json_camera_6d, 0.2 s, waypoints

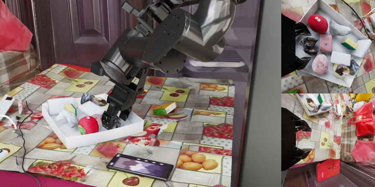R -76 -178 1483, -68 66 33, 11 -34 93, 66. L -83 95 1137, -27 84 48, 54 -28 79, 80. Camera 510, 1 -94 -35
{"right": {"position": [-0.076, -0.178, 1.483], "rotation": [-0.729, -0.667, -0.156, 0.114, -0.342, 0.933], "gripper": 0.066}, "left": {"position": [-0.083, 0.095, 1.137], "rotation": [-0.798, -0.471, 0.376, 0.540, -0.282, 0.793], "gripper": 0.080}}

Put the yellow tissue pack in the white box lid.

{"right": {"position": [-0.076, -0.178, 1.483], "rotation": [-0.729, -0.667, -0.156, 0.114, -0.342, 0.933], "gripper": 0.067}, "left": {"position": [-0.082, 0.092, 1.137], "rotation": [-0.796, -0.473, 0.377, 0.543, -0.284, 0.791], "gripper": 0.081}}
